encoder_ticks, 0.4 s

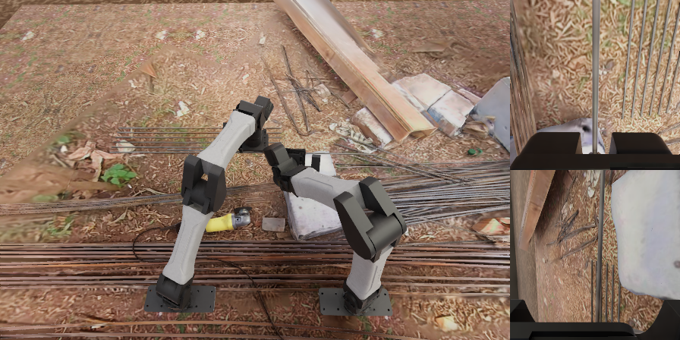R joints 33 107 64 -3 39 113, 452 -45 188, 79 -23 -57, -58 -1 -81, 46. L joints -25 141 135 -74 -6 -114, 478 3 177, 21 1 -98, 98 0 21, 3. Camera -84 17 959, 52 2 -85, 2 -100 -2
2423,3269,2779,2009,2492,3339,46,1762,3652,3584,1210,1983,747,3

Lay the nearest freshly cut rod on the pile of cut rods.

2424,3269,2779,2009,2492,3339,45,1763,3646,3572,1217,1986,748,0
